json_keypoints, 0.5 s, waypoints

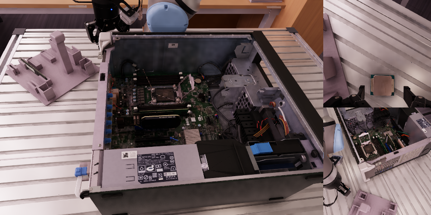R 106 -194 25, 0 0 -100, -47 88 0, 71. Camera 738 -127 483, -60 13 -79, 12 99 7
{"arm": {"points": [106.5, -193.5, 144.6, 127.3, -234.2, 24.6, 84.5, -153.9, 24.5]}}

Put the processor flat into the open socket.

{"arm": {"points": [107.9, -194.7, 107.4, 126.8, -230.4, -12.9, 88.0, -157.7, -12.3]}}
